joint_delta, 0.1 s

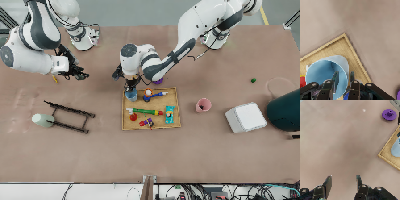R joints -27 -5 36 -130 25 106 -135, 406 -364 228, -34 30 -89, 72 69 -4, 46. L joints -33 52 -33 -74 30 123 47, 449 -96 102, 6 -7 -100, -90 43 -8, 22. Camera 829 28 933, -34 -2 -94, 0 100 -2

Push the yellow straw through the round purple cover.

R478465492446471541609499 L504458491494491464500499
